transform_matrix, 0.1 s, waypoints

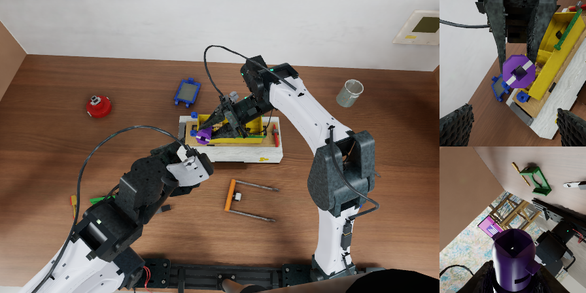R 321 61 221, -34 84 -41, -48 -53 -70, 28. L 243 102 254, 83 -38 -40, -55 -52 -65, 61. Camera -32 33 836, 45 0 -89, 3 -100 2
right matrix: 0.809 -0.479 -0.342 0.321 0.041 -0.534 0.844 0.061 -0.587 -0.697 -0.412 0.221; gripper: 0.028
left matrix: -0.039 -0.552 0.833 0.243 -0.767 -0.518 -0.379 0.102 0.640 -0.654 -0.403 0.254; gripper: 0.061

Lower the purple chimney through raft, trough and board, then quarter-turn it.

right matrix: 0.791 -0.508 -0.340 0.315 0.013 -0.543 0.840 0.063 -0.611 -0.669 -0.423 0.223; gripper: 0.000
left matrix: -0.040 -0.555 0.831 0.243 -0.770 -0.513 -0.380 0.102 0.637 -0.655 -0.407 0.254; gripper: 0.062
